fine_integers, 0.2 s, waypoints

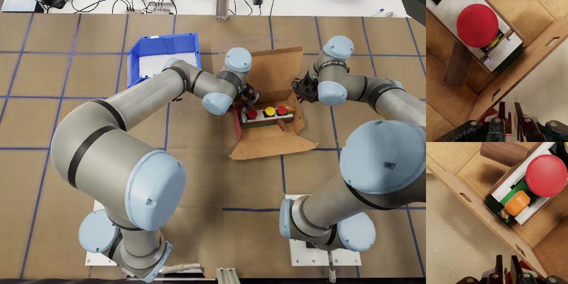R 503 -321 83, -1 1 -100, 60 80 0, 12. L 462 -26 83, 0 0 -100, -80 59 0, 12. Camera 28 52 959, 31 -1 -95, 0 -100 1
50331,-32071,8264,-9895,-29677,-120,1212,46158,-2647,8314,14150,-28028,-58,1208

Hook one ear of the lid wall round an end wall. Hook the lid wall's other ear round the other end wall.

50561,-32029,11041,-9086,-30007,-94,1278,46334,-2771,11070,13371,-28411,-55,1316
